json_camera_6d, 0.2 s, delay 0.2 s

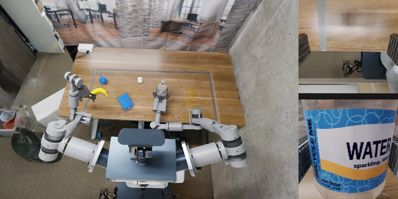R 103 -89 1343, 15 -91 39, 99 14 -6, 66. L -443 6 1231, 0 42 91, 100 3 -1, 81. Camera 1259, 1 -46 -89
{"right": {"position": [0.103, -0.089, 1.343], "rotation": [-0.004, -0.395, -0.919, 0.988, 0.141, -0.065], "gripper": 0.066}, "left": {"position": [-0.443, 0.006, 1.231], "rotation": [0.033, -0.909, 0.416, 0.999, 0.030, -0.014], "gripper": 0.081}}

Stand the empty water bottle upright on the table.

{"right": {"position": [0.103, -0.089, 1.345], "rotation": [-0.003, -0.396, -0.918, 0.988, 0.143, -0.065], "gripper": 0.062}, "left": {"position": [-0.443, 0.006, 1.231], "rotation": [0.033, -0.909, 0.416, 0.999, 0.030, -0.014], "gripper": 0.081}}
